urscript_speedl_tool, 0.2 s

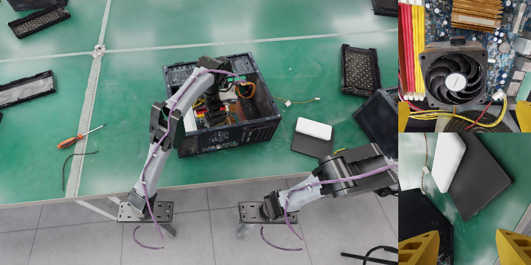R 497 781 331, -21 61 77, 20 79 -58, 48. L 40 750 535, 9 100 -4, 34 -7 -94, 93. Camera 876, -2 86 51, 100 3 0

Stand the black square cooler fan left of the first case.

speedl(in_tool([-0.001, -0.004, 0.001, -0.01, 0.01, -0.01]), a=5) # right
rq_move(122) # right
speedl(in_tool([0.000, 0.000, 0.000, 0.00, -0.01, 0.03]), a=5) # left
rq_move(0) # left
